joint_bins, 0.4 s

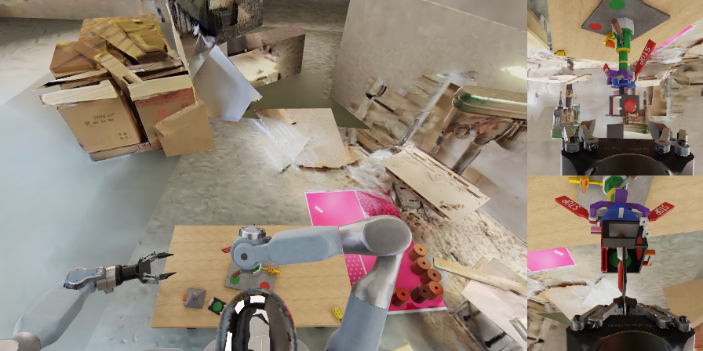R joints -110 -71 102 117 -11 -18 -76, 484 11 785, 70 -4 -71, 11 99 6, 4. L joints 46 11 16 -92 94 32 -69, 375 318 700, 33 -92 -23, 94 33 3, 74. Camera -59 1 1676, 68 -3 -74, -1 -100 2

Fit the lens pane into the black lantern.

141 124 109 120 140 133 137 0 128 128 128 128 128 128 128 182
